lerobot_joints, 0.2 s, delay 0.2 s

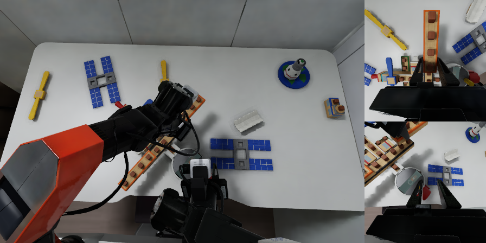R joints 67 116 -62 18 -51 52, 243 -38 123, 75 -12 -65, 7 -96 25, 32. L joints -38 121 -78 13 3 0, 378 44 106, 41 -29 -87, -59 -81 0, 31. Camera 178 23 690, 32 2 -95, 8 -100 0
{"right_j1.pos": 66.8, "right_j2.pos": 115.5, "right_j3.pos": -62.2, "right_j4.pos": 18.4, "right_j5.pos": -51.5, "right_j6.pos": 52.2, "right_grip.pos": 34, "left_j1.pos": -38.3, "left_j2.pos": 121.0, "left_j3.pos": -78.2, "left_j4.pos": 13.0, "left_j5.pos": 2.8, "left_j6.pos": 0.0, "left_grip.pos": 33}

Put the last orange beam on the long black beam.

{"right_j1.pos": 66.8, "right_j2.pos": 115.5, "right_j3.pos": -62.2, "right_j4.pos": 18.4, "right_j5.pos": -51.5, "right_j6.pos": 52.2, "right_grip.pos": 34, "left_j1.pos": -38.3, "left_j2.pos": 121.6, "left_j3.pos": -77.5, "left_j4.pos": 12.2, "left_j5.pos": 2.8, "left_j6.pos": 0.1, "left_grip.pos": 0}
